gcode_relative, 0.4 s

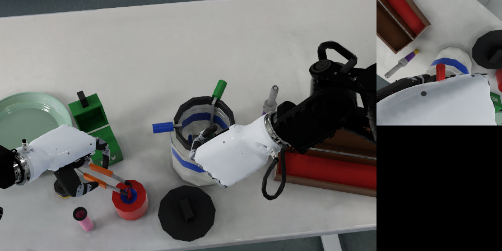R 412 -38 159, 39 -13 -91, -52 79 -33, 36, tips -27 114 187, -32 173 207, -38 125 157, -59 130 148, -79 136 140. L 410 195 99, -25 -47 -85, 87 -49 1, 29, tips 10 116 196, 12 178 203, 23 127 151, 45 133 145, 66 138 140. Camera 82 64 888, 47 -4 -88, -8 -100 0

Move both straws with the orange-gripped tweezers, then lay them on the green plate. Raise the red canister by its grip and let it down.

T1 G91 G1 X-1.0 Y0.3 Z4.7 A0.0 B0.0 C0.0 S42.6
T2 G91 G1 X0.0 Y0.0 Z0.0 A0.0 B0.0 C0.0 S34.6
